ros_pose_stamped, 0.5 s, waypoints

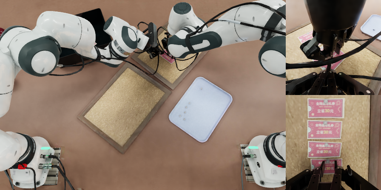R 504 -127 23, -1 1 -100, -70 -72 0, 29. L 515 -75 30, 0 -70 -71, -100 -2 2, 0. Camera -91 12 1038, 34 1 -94, 0 -100 -1
right_pose: {position: {x: 0.5041, y: -0.1270, z: 0.0229}, orientation: {x: -0.926, y: 0.376, z: 0.004, w: 0.004}}
right_gripper: {position: 0.0291}
left_pose: {position: {x: 0.5147, y: -0.0751, z: 0.0305}, orientation: {x: 0.663, y: -0.644, z: 0.267, w: 0.271}}
left_gripper: {position: 0.0000}

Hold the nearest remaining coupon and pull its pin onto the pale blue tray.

right_pose: {position: {x: 0.5087, y: -0.1279, z: 0.0158}, orientation: {x: -0.925, y: 0.380, z: -0.001, w: 0.002}}
right_gripper: {position: 0.0287}
left_pose: {position: {x: 0.5201, y: -0.0785, z: 0.0180}, orientation: {x: 0.664, y: -0.644, z: 0.271, w: 0.267}}
